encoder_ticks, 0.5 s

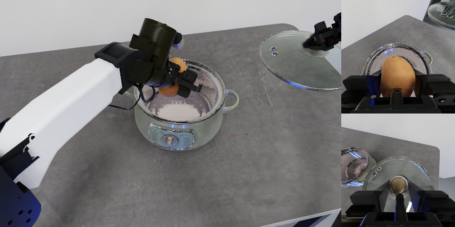R joints -30 111 120 -69 -30 -40, 438 -459 250, 59 20 -78, 30 -95 -2, 44. L joints -44 134 132 -40 -1 0, 455 -137 177, 52 -51 -69, -70 -72 0, 51. Camera -10 -23 612, 63 -13 -76, -20 -98 0
1708,3308,3410,1263,1706,1598,44,1542,3573,3552,1596,2037,2052,51

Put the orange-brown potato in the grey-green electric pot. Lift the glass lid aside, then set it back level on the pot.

1706,3300,3409,1276,1683,1596,0,1542,3577,3557,1596,2032,2051,12
